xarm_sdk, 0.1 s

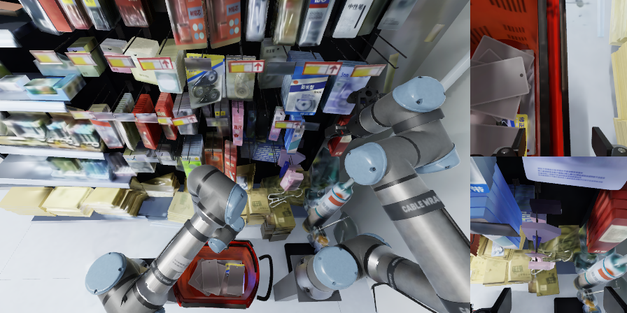R 371 -418 1164, 47 0 -88, -1 -100 -1, 88. L 247 21 407, 3 26 -97, 100 -6 1, 68. Camera -115 -31 1662, 63 -2 -78, -2 -100 1
right.set_servo_cartesian([371.0, -417.6, 1163.6, -179.6, -28.0, -0.7])
right.set_gripper_position(850)
left.set_servo_cartesian([247.3, 21.4, 407.0, 179.3, -15.2, 86.8])
left.set_gripper_position(657)

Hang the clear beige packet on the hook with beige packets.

left.set_servo_cartesian([245.2, 23.7, 393.6, 179.9, -15.1, 87.5])
left.set_gripper_position(663)
